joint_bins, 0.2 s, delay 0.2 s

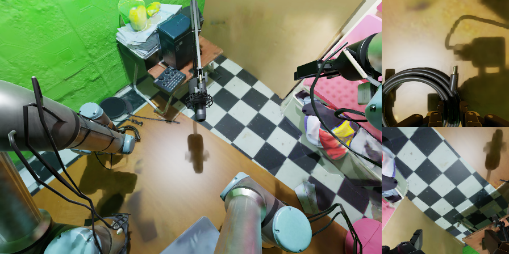R joints 44 -127 110 -95 -70 -42, 375 -365 572, 49 -1 -87, 0 100 -1, 87. L joints 77 -56 132 -165 -90 -39, 452 333 23, 0 0 -100, -44 90 0, 25. Camera 75 8 928, 43 -8 -90, -9 -99 4

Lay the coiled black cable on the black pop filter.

128 128 128 128 128 128 254 136 133 105 146 134 124 0
